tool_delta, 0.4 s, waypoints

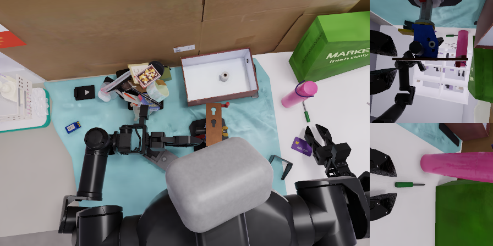R 519 1083 155, -8 55 83, 98 -12 17, 30. L 46 927 83, 100 1 0, 1 -100 9, 21. Camera 1116, 0 99 16, 100 0 0

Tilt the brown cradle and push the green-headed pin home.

R500499500500500501499 L499496508500500497501
